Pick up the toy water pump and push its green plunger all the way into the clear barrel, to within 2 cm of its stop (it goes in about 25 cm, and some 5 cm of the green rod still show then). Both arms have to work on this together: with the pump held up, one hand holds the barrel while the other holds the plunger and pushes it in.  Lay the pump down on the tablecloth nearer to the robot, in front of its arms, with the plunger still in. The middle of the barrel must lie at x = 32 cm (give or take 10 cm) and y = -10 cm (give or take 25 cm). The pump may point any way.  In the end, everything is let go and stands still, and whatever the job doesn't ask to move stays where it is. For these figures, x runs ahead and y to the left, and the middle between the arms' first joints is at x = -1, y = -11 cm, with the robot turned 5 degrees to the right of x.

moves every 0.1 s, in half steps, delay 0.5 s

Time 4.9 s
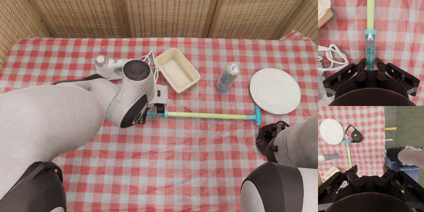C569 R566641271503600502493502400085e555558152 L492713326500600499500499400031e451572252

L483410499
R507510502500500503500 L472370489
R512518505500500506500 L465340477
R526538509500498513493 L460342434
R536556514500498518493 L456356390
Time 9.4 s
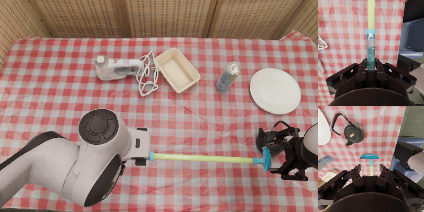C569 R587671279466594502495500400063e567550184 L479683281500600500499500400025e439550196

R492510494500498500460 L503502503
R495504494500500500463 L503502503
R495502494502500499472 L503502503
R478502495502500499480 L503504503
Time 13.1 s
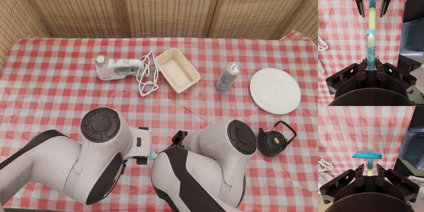C569 R514684280466594502497501400046e557550193 L480683282500600500497500400025e440550197

R572402483 L490630495
R582406479 L492614497
R581422478496504495500 L493586501
R578436478496504495500 L494562505
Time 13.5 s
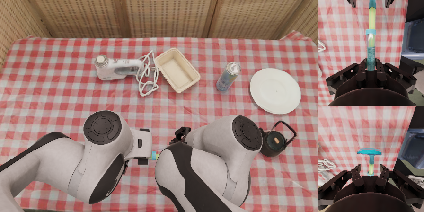C569 R517681282465594502498501400063e558550191 L481689282501600500498500400025e441551204

R561454476496504495500 L494538508
R547468478496502495500 L497524508
R529480478493502495500 L497514505503498500539
R519486479493500495500 L495510504503498500539
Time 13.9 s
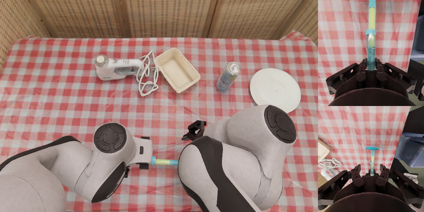C569 R524670282464593502498502400063e562550181 L480705281500600500498500400025e445553220

R514490480495500494500 L496506501501498502538
R513492481495500494500 L494506500501498502530
R513492481495500494500 L496490498501498502522
R511492482496500495500 L496472498501498502514
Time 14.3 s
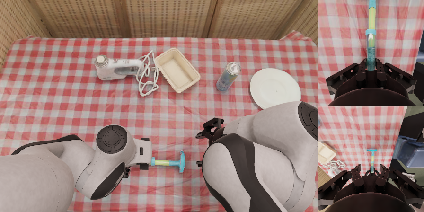C569 R533663282464593503497502400063e564551174 L480712281500600499498499400025e446557229

R511492482496500495500 L496434498501498502505
R511492482496500495500 L493396495
R511492482496500495500 L486368493
R511492482496500495500 L481350493
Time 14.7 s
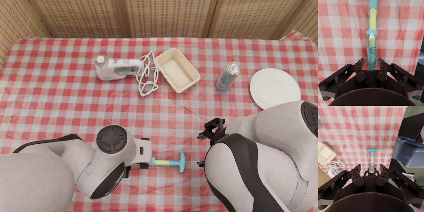C569 R534662282464593503497502400063e564551173 L480713282500600500498500400054e446557229

R511492485496502495500 L477370488
R508492488 L477396485
R503496492 L482438482
R500498494 L485470479
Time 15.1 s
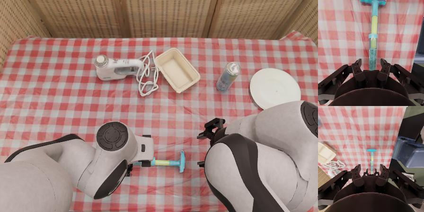C569 R534662282464593503497502400063e564551173 L482706283501600500500500400064e445555222

R500502494 L485492479
R500502494 L485500479494504502500
R499502496 L485502479494504502500
R499502496 L486502480
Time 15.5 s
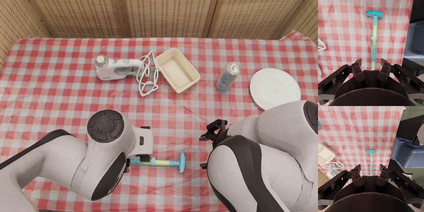C569 R536661280465594501498501400063e564552171 L481688285501600502500502400064e442551204

R499502496 L486502483
R499502496 L486502483
R499502496 L486502483
R499502496 L486502483
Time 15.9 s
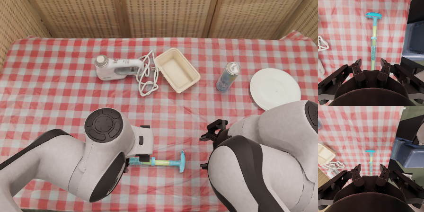C569 R536661280465594501497501400063e564552171 L481685284501600502500502400064e441550201

R500502497 L486502483
L487500485
L489498491
L490496495
